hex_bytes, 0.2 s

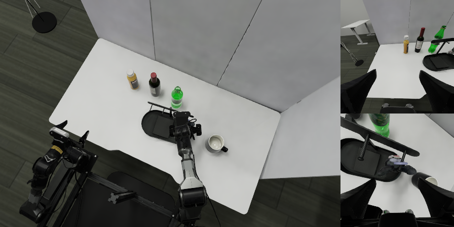R 81 1209 270, 14 95 28, 99 -14 1, 100. L -425 1104 251, 32 48 82, 91 10 -41, 101. Camera 1379, 0 96 28, 100 0 0

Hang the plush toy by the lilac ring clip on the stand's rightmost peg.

6E98086DF8238427E5000800800800800800800000
